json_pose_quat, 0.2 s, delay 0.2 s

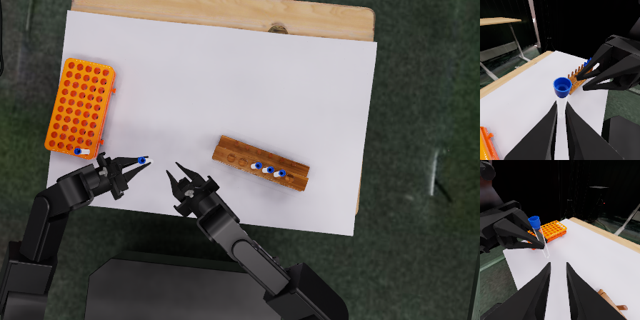R 476 21 192, 61 70 -36, 74 -67 -3, 24. L 487 91 189, 49 -79 -36, -85 -53 1, 11. Camera 469 -128 1507, 4 1 -100, 12 -99 0
{"right": {"position": [0.476, 0.021, 0.192], "rotation": [0.241, -0.758, -0.329, -0.509], "gripper": 0.024}, "left": {"position": [0.487, 0.091, 0.189], "rotation": [0.278, 0.721, -0.399, 0.493], "gripper": 0.011}}

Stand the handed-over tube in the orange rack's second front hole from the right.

{"right": {"position": [0.462, -0.048, 0.173], "rotation": [0.152, -0.800, -0.156, -0.558], "gripper": 0.028}, "left": {"position": [0.498, 0.220, 0.191], "rotation": [0.251, 0.751, -0.367, 0.488], "gripper": 0.005}}
